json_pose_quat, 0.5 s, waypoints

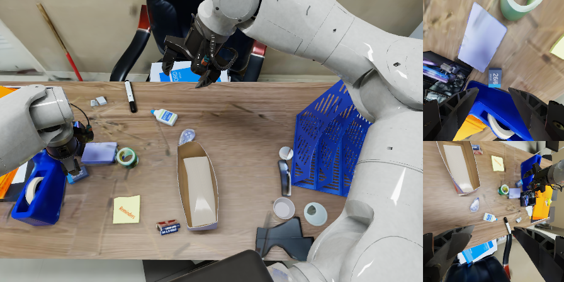R 502 -99 272, 10 43 -90, 41 80 43, 76. L 468 278 78, -4 26 -97, -98 -18 0, 56. Camera 90 -23 770, 40 -15 -90, -34 -94 0
{"right": {"position": [0.502, -0.099, 0.272], "rotation": [0.003, 0.215, 0.950, 0.228], "gripper": 0.076}, "left": {"position": [0.468, 0.278, 0.078], "rotation": [0.085, -0.761, 0.636, 0.099], "gripper": 0.056}}

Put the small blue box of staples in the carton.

{"right": {"position": [0.502, -0.100, 0.272], "rotation": [0.001, 0.214, 0.949, 0.230], "gripper": 0.077}, "left": {"position": [0.460, 0.293, 0.017], "rotation": [0.081, -0.761, 0.635, 0.100], "gripper": 0.057}}
